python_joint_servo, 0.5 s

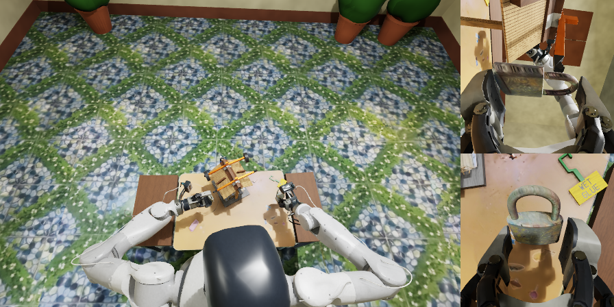R joints -22 -6 -11 -119 -8 11 19, 419 -259 116, 62 38 -69, 42 -90 -11, 54. L joints 69 -31 -29 -99 -60 -24 -32, 382 111 204, 39 -92 -3, 14 3 99, 80. Camera 40 28 1324, 46 -1 -89, 3 -100 2
right.servo_j([-0.384, -0.101, -0.191, -2.069, -0.144, 0.198, 0.324])
right.gripper.move(0.054)
left.servo_j([1.203, -0.536, -0.501, -1.725, -1.054, -0.420, -0.563])
left.gripper.move(0.080)

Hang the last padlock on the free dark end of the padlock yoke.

right.servo_j([-0.296, -0.332, -0.092, -1.459, -0.395, -0.704, 0.118])
right.gripper.move(0.035)
left.gripper.move(0.058)
